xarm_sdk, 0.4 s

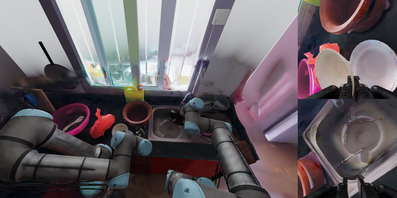R 424 -166 343, 23 27 -93, -62 -70 -36, 22. L 285 187 321, 49 53 -69, -38 -58 -72, 7. Camera -99 0 1113, 70 3 -72, 5 -100 1
right.set_servo_cartesian([424.3, -166.0, 343.3, -159.1, 0.5, -41.5])
right.set_gripper_position(211)
left.set_servo_cartesian([285.0, 187.3, 321.0, -133.8, -4.8, -38.3])
left.set_gripper_position(64)

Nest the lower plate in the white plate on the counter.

right.set_servo_cartesian([502.9, -288.6, 356.8, -153.5, 1.7, -52.1])
right.set_gripper_position(215)
left.set_servo_cartesian([272.3, 181.4, 249.6, -131.8, -5.7, -35.5])
left.set_gripper_position(0)
